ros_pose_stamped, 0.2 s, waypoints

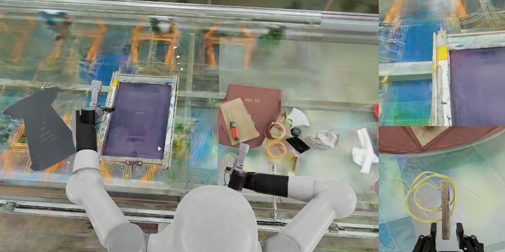R 379 -167 22, 42 -11 -90, -26 -96 0, 30. L 665 522 83, 65 5 -76, -1 -100 -7, 63. Camera 23 53 1254, 43 1 -90, 6 -100 1
right_pose: {position: {x: 0.3793, y: -0.1672, z: 0.0217}, orientation: {x: 0.966, y: -0.130, z: 0.222, w: 0.029}}
right_gripper: {position: 0.0297}
left_pose: {position: {x: 0.6645, y: 0.5217, z: 0.0828}, orientation: {x: -0.937, y: 0.015, z: -0.346, w: 0.032}}
left_gripper: {position: 0.0628}

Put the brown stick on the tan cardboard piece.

right_pose: {position: {x: 0.3784, y: -0.1663, z: 0.0177}, orientation: {x: 0.967, y: -0.122, z: 0.222, w: 0.027}}
right_gripper: {position: 0.0294}
left_pose: {position: {x: 0.6645, y: 0.5215, z: 0.0828}, orientation: {x: -0.938, y: 0.015, z: -0.346, w: 0.032}}
left_gripper: {position: 0.0630}
